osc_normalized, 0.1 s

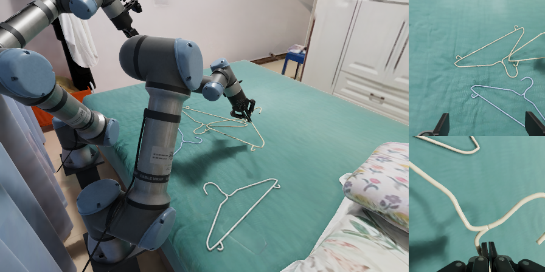R 727 -52 128, 43 -25 -87, 82 -30 49, 5. L 373 308 432, 47 1 -88, -1 -100 -1, 88. Camera -20 -804 745, 45 69 -57, 84 -55 0

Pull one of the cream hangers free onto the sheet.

[0.035, -0.072, -0.089, 0.043, 0.125, 0.121, 1.00, 0.000, 0.000, 0.000, 0.000, 0.000, 0.000, -1.00]
